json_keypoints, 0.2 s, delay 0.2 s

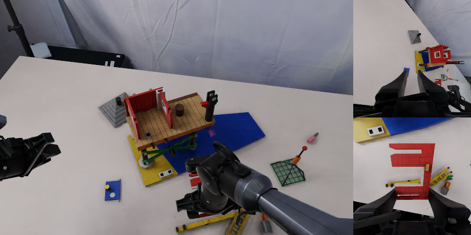R 218 -102 88, 4 -4 -100, 33 -94 5, 71. L 233 267 221, 63 -24 -74, 37 -75 55, 25. Camera -16 -55 734, 60 10 -79, 16 -99 0
{"right": {"points": [212.6, -96.8, 207.7, 202.9, -58.8, 85.4, 233.0, -144.9, 90.4]}, "left": {"points": [157.7, 295.8, 309.9, 241.0, 250.0, 233.2, 224.4, 283.9, 208.3]}}

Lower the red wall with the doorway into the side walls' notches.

{"right": {"points": [215.7, -100.7, 227.3, 232.4, -86.5, 106.7, 260.9, -126.2, 116.3]}, "left": {"points": [175.1, 277.5, 316.2, 252.1, 217.9, 242.8, 228.8, 240.2, 213.2]}}
